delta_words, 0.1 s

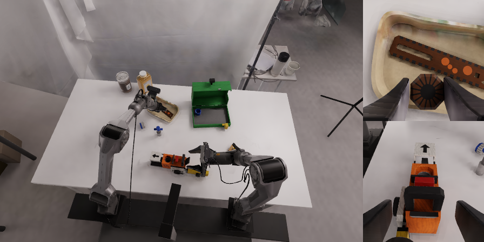R 50 941 346, -88 45 13, 14 -1 99, 69. L -140 993 683, 18 89 42, 93 -2 -37, 34. Camera 1059, 0 86 51, 100 -1 0

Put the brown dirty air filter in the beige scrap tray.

R right 0 tipaway 0 open 1 L left 8 up 5 away 14 tipaway 3 ccw 2 close 34
